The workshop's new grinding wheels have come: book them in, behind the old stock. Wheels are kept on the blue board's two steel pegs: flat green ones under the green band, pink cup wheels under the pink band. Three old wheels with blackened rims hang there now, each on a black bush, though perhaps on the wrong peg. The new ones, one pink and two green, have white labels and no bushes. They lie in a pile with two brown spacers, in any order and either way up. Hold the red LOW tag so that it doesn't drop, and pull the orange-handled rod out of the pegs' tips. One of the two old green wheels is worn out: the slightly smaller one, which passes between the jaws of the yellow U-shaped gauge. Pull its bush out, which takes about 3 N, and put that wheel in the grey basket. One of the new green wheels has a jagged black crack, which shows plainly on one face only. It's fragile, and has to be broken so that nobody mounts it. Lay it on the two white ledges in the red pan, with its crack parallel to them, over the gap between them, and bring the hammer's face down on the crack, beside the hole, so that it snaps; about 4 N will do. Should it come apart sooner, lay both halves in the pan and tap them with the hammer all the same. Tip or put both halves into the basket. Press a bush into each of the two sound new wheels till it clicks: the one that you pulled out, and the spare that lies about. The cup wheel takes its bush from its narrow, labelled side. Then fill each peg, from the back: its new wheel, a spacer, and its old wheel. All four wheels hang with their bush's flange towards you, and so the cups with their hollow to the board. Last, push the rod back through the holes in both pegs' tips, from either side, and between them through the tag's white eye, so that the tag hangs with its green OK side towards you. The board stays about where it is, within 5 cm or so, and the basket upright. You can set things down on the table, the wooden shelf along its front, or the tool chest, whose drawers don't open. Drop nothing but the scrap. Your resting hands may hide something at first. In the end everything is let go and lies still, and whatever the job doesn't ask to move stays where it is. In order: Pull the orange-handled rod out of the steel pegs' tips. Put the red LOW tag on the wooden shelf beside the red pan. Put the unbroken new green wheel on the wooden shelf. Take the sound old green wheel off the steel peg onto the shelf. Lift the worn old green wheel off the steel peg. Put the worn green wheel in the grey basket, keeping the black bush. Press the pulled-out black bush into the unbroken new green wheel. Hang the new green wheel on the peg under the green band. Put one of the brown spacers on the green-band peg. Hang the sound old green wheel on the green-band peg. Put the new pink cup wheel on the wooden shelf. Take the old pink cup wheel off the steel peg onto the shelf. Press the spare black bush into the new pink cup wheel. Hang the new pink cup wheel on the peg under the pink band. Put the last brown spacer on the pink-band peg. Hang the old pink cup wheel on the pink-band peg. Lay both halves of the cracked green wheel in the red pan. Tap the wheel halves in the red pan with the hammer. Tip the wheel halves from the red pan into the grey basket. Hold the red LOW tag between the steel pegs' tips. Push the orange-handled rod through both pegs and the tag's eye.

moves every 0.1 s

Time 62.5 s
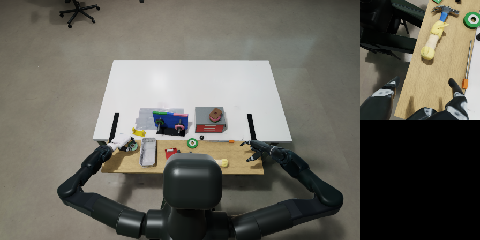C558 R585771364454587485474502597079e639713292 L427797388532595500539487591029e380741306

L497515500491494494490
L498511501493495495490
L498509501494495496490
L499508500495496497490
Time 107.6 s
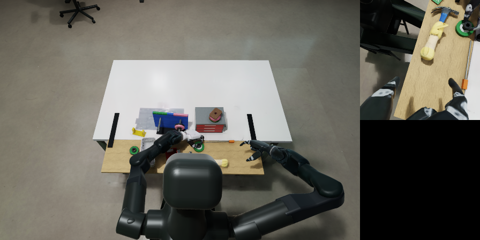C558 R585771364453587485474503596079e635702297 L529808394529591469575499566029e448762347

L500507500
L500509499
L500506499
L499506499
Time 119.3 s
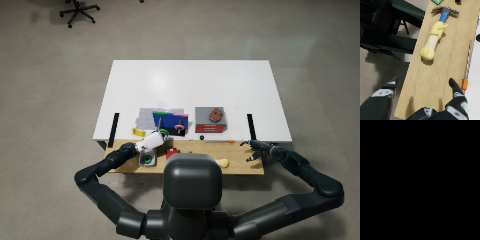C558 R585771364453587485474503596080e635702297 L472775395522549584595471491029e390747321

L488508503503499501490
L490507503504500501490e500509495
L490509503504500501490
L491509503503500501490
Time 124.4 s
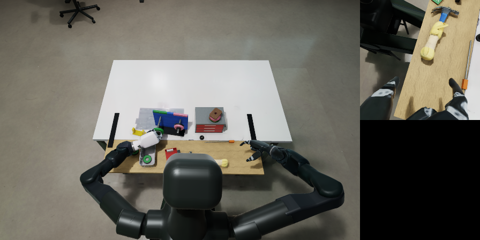C558 R585771364453587485474503596080e635702297 L464785404523542588596474488029e394754322

L499499497
L497500495500501500490
L495502494500502501490
L494501494500503501490
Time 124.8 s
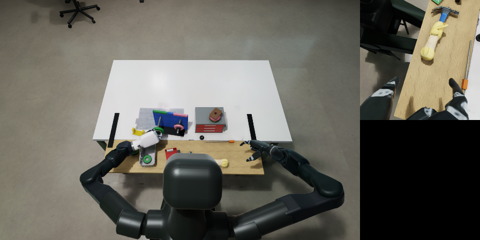C558 R585771364453587485474503596080e635702297 L465783404524541588595473487029e394753322

L492503493499504501490
L493506493498504501490
L494508494497503502490
L498509497497503501490
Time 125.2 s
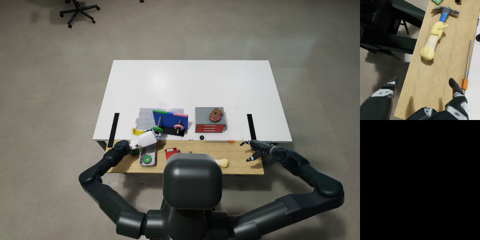C558 R585771364453587485474503596080e635702297 L463781403528539588595473482029e393752322

L501509499497502501490
L502510498497501501490
L501510496497501501490
L500509496
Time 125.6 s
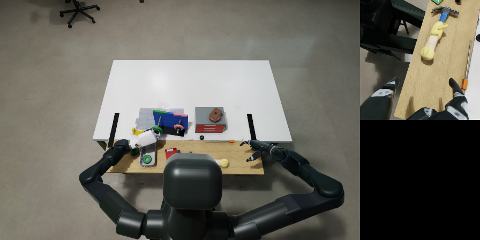C558 R585771364453587485474503596080e635702297 L462781404528539588595474481029e394752323

L500509496
L500509496
L500509496
L500507496
L500505497
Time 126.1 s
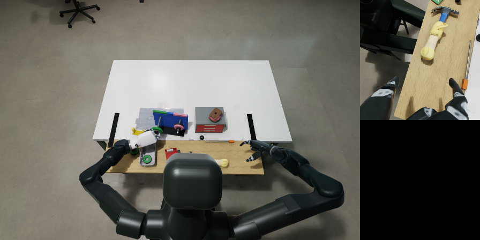C558 R585771364453587485474503596080e635702297 L462782404528541587595474482029e394752323

L500504498
L500503498
L500502499
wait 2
L500500501
L500501503
L500501505
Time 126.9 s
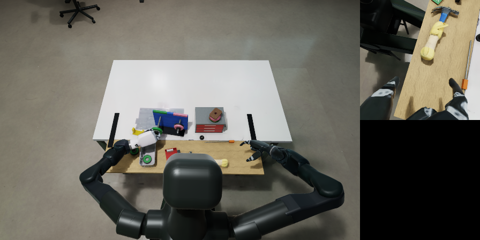C558 R585771364453587485474503596080e635702297 L462783404528541587595474482029e394752323

L501501506
L501499507501501500490
L501498506
L501499505
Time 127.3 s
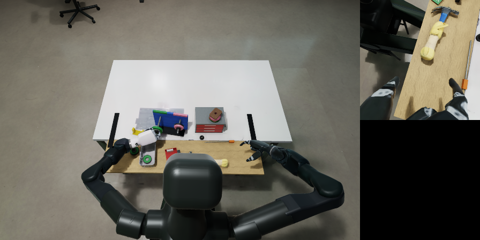C558 R585771364453587485474503596080e635702297 L462784406529541587595474481029e396753325

L501499503
L500499501
hold
hold
L501500505
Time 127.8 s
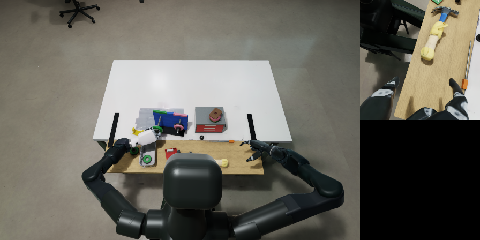C558 R585771364453587485474503596080e635702297 L462784406528541587595474481029e397753326

L501499511
L503499520
L504499526
L504499530
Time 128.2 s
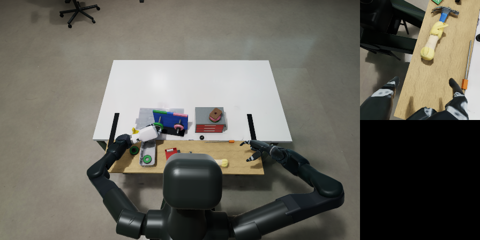C558 R585771364453587485474503596080e635702297 L464784414529541586594473481029e402753331

L504498528
L503498520
L502499516
L502499514
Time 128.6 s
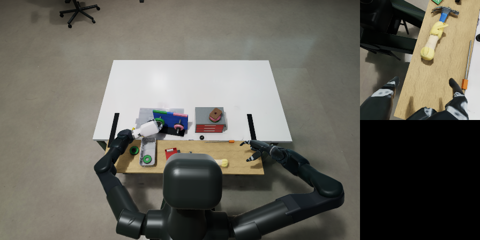C558 R585771364453587485474503596080e635702297 L465784421529541587594473481029e409753337

L502499514
L502499512
L501500510
L501500509
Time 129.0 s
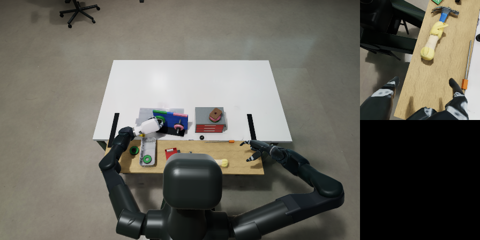C558 R585771364453587485474503596080e635702297 L466784425529541587594473481029e414753340

L501499509
L501499509
L501499507
L500500504501500500520
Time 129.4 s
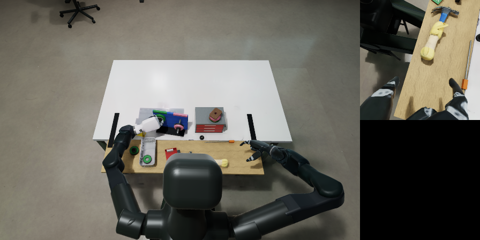C558 R585771364453587485474503596080e635702297 L466784427529541587594473481029e417753342

L500500502500500500520
L500500501500500501514
hold
hold
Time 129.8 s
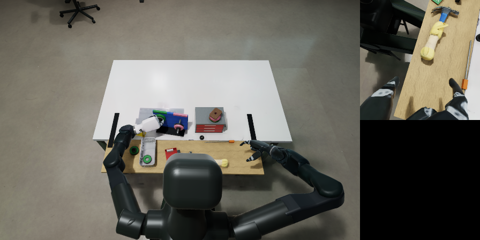C558 R585771364453587485474503596080e635702297 L466783428529541587595473481036e418753343

hold
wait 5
R496499508502497497500 L500500496
R491499516504495495500 L499500493
R485497526506494492500 L499500483
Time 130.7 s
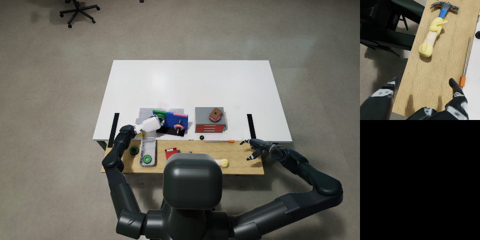C558 R585771367458590486472502596080e634702300 L467783426528541587595475481036e415752341

R478496532507491490500 L497502476
R479495529507492491500 L496503476
R478495530507492491496 L494502472
R477495532507491490500 L494501466
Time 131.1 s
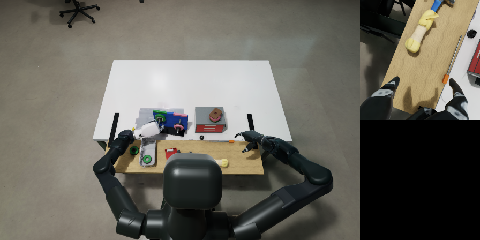C558 R580771379472596491462498593080e629702310 L466783417529541587595475480036e406753334

R479495529507492491500 L493502468
R477495529507491491500e481503527 L492503469497499498500
R477496532507491490500e478504528 L492501470496498497500
R480498528506493492500 L493500474497498497500
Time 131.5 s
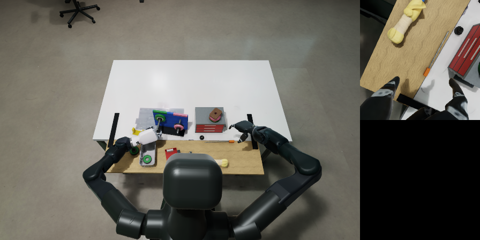C558 R574769391486599498452495588080e622702320 L464783406529542586595473482036e396752326

R479500526505492491500 L491501479494496497500
R478498530506491490500 L490500482490495495500
R479496528506492491500 L491498485491496496500
R476496527506492491494 L491499487491495496500
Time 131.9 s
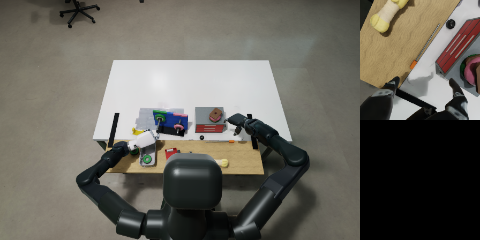C558 R569769401499600505444495583079e614702329 L460783401525550583594467491036e391751320

R477498530507491489494 L491498488488493494500
R479497527506492491500 L492499489490494495500
R476497527506492491500 L491499489490495495500
R477498530507491489500 L491499488488494494500
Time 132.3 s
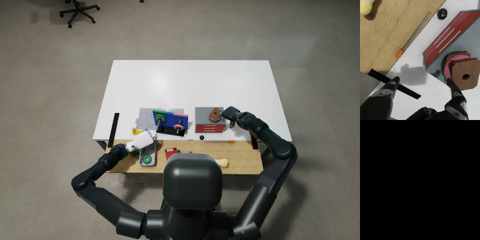C558 R564768413512598514436497577076e604703337 L457782397522561576591460505036e387749316

R478498526506492491500 L491498489490494496500
R476498526506492491500e469509518 L492498489490495496500
R477498530507491490500e464511518 L491498488488494494500
R478499527505493492500 L492498490490495495500
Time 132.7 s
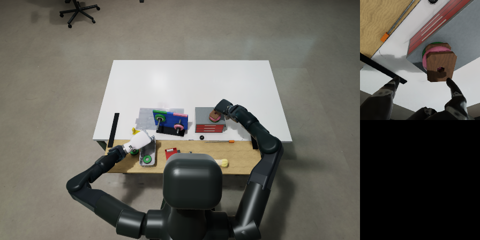C558 R559766424523594524428500569076e593705344 L454780394520570568588456519036e384746312

R479500521504494493500 L491498488489494495500
R481500520505494493500 L489497486486492493500
R486500513503496496500 L488496485485491493500
R491501504 L487497485485491493500
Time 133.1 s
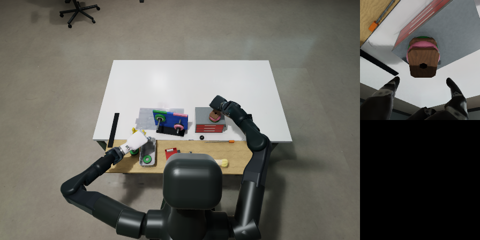C558 R554766431528591530424502566076e584707347 L451779389520580557582454536036e381743308

R495501500 L488496485485492493500
L487496486485491493500
L487496486485491493500
L487496486485491493500
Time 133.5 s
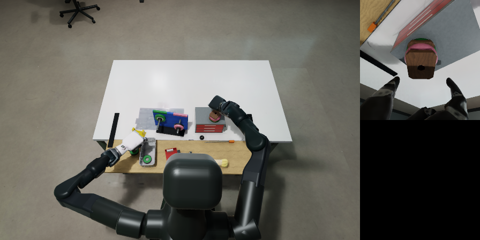C558 R553766431528591530424503565076e583707348 L446778383523590538570458557036e378737303

L487496486485491493500
L487496486485491494500
L487496486485491494500
L487495486485491493500
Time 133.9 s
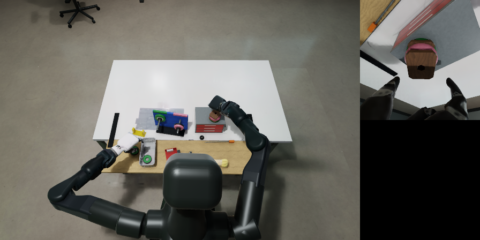C558 R553767431528591530424503565076e583707348 L441776378528594521558467574036e375731299

L487496486486491493500
L486496487486491494500
L486496486485491493500
L487496487485491493500
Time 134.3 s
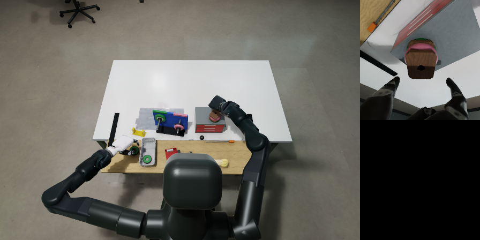C558 R553766431528591530424503565076e583707348 L437774373536593504545479587036e374726295

L487496488485491494500
L489497489487493495500
L491496492491495496500
L492496495493495497500
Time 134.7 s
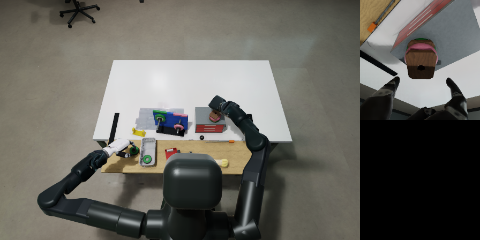C558 R553766431528591530424502565076e583707348 L433774368542590491537492593036e373721293

L493497495494495497500
L493497496494495497500
L494498495494496497500
L494498496494496497500
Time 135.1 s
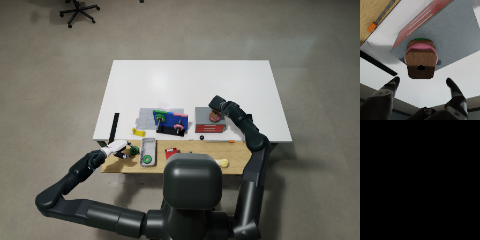C558 R553766431528591530424502565076e583707348 L431773366546588485532499595036e373719291

L494498496494496497500
L495498498497497499500
L497499500
hold
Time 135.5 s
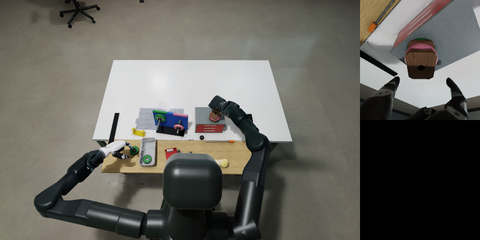C558 R553766431528591530424502565076e583707348 L430773366547587483529503596036e373718291

hold
hold
R500502500500500500495
R500505500500500500495
R500510500500500499494
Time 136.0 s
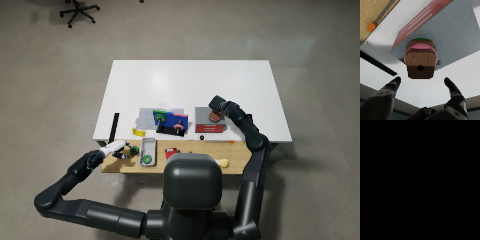C558 R553767431528591530424502565070e583708348 L430772366547587483529502596036e373718291

R500513499
R500513499
R499511499
R500510499
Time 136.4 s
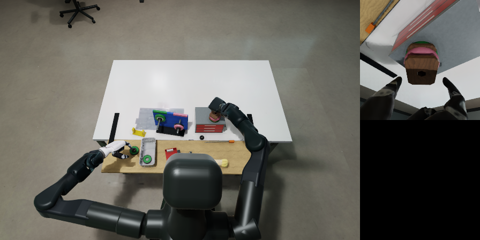C558 R553771431529591530424503565067e583710348 L430772366547587484529502596036e373718291

R500510499
R500508500
R500507500
R499507499
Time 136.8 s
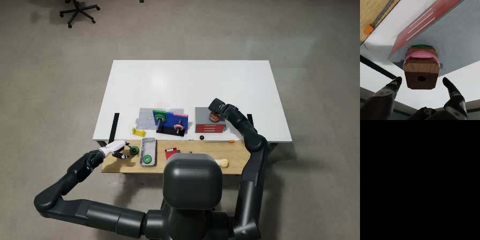C558 R553773431529591530424503564067e583711348 L430772366547586484529502596036e373718291

R499505499500500500489
R499503499500500500489
hold
hold
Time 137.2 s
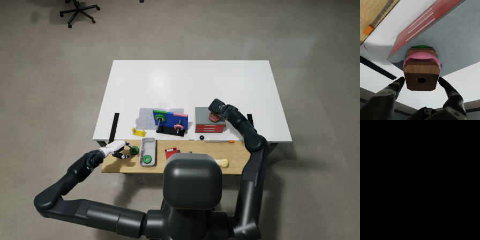C558 R553774431529591530424503565055e583711348 L430772366547586484529502596036e373718291

hold
hold
R501501500500501500460
R500501500500500500460
R500501500500500500460
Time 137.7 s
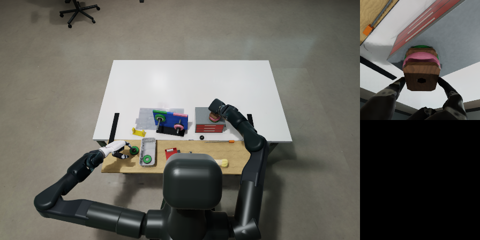C558 R553774431529591530424503565052e583711348 L430772366547586484529502596036e373718291

R500500500500500500460
R500500500500500500460
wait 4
R500495500 L505500501498498497506
R500490500 L510499502495497494506
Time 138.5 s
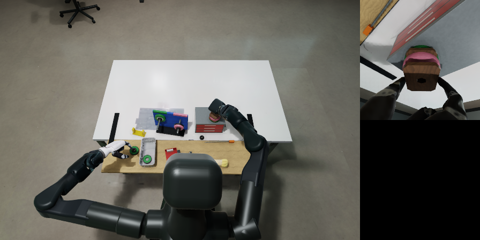C558 R553774431529591530424503565052e583711348 L430772366550585483526504597038e373719291

R498481497499501502490 L518499502493495489508
R495475494499501504490 L525499503491494486507
R488476487499501510490 L528501503490494485508
R485481480498502515490 L529500504490494485507
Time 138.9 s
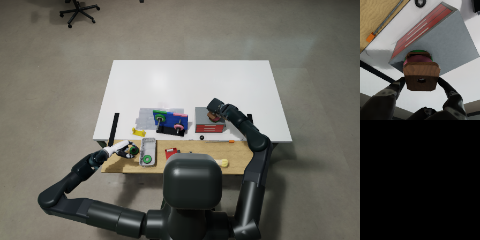C558 R548768426521594527424498565052e586708347 L438772367567571478517514597045e373723294

R484490474497503518490 L528500504491494485508
R484495471496503519490 L528499504491494485507
R491496481498502512490 L518500502494497491505
R493501480497502511490 L518501501494497492507e503501510
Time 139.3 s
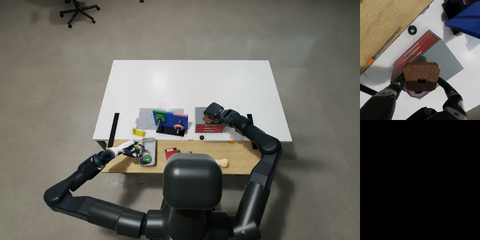C558 R541766417501597524428484567052e595707343 L447771368580556477512523597051e375728298

R485499476496503516490 L522499503492494488506e504502513
R490500481497502512490 L516500502495497492500
R490502480497502512490e518513493 L518500501494497491507
R485500476496503517490 L523499503491494487507
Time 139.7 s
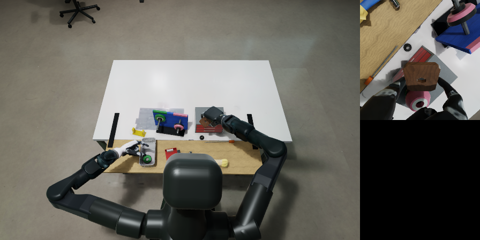C558 R534765410483596522434473570052e601710340 L454771369589541479508532595056e376729301

R489502480496502512490 L518501501494497492505e504500511
R491505479496502511490 L519501500495497491506e504498512
R484501475496503516490 L523499502492495488506
R489501480497501512490 L517499501495497492505
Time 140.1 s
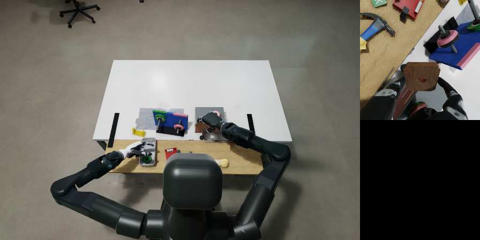C558 R527764401466592519441464572052e606715338 L461771370595526482506540591061e378731305

R490505478496501512490 L520499501495497491507
R485502476496503517490 L523499502491494487506e506507514
R489503480496502511490 L518501500494497491500e505501512
R489507478495502511490 L519501499495498492506
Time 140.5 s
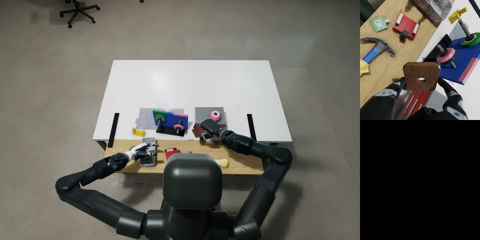C558 R522765394451585517451457575052e609721336 L467771370598512487506549587065e380734309

R483502475496503516490 L523498503492494487506
R487503480497501512490e503510498 L519498501495497490505
R487507477495501512490e501511498 L520500499494497490507
R483502475496502516490 L523500502491494487507e509514513
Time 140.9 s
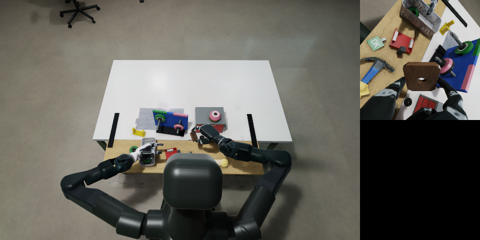C558 R517764387436575517463450578052e610727335 L474770372600496495506556582070e382739312

R486501479497501511490 L517500500494496491500e507508510
R487506478495501510490 L520502498494498491506
R482503475495502515490 L523499502492495487506
R483503477496501514490e494516501 L528499503491493485508
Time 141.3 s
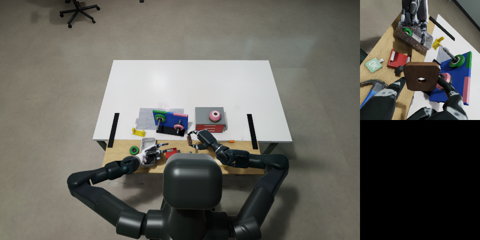C558 R511763379424562517475446581052e610734334 L481770373598481504509564576075e386744316

R487507480495500509490e493508503 L530500500490493484507
R493503490498499504490 L530500500489494484508
R496498497 L527499500490494485506
R498498500e496490505 L520499499494496489500
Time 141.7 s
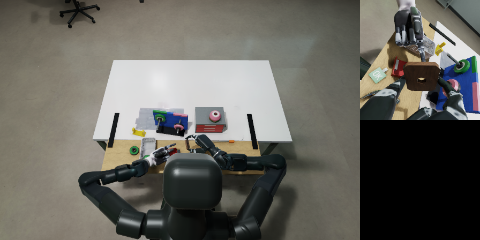C558 R509765375420558515478448582052e609736334 L491770374592465517515572568081e393755319

R499498500e496486506 L516500499495497491507
R499496501 L514501500494497492507
R498494501 L514500500495497492500e515526497
R500499500 L512499500496497493500e514526495
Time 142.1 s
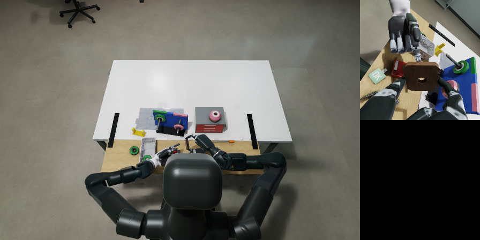C558 R509764375420558515477447582052e608733336 L496769374587457524519575564085e397762320

Re496488505 L510500499497498494500
Re495486506 L509500499497498495500
L508500500497498495500
R499497501 L509500500497498495500e513520495
